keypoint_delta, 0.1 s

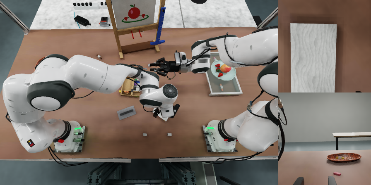R 73 679 441, -100 1 -2, -2 0 100, 32. L 130 845 194, 0 100 -2, -57 -1 -82, 89. Camera 928, -1 93 36, 100 1 0

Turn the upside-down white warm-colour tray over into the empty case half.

R501500501499500495499500504 L509509501496502506501499503
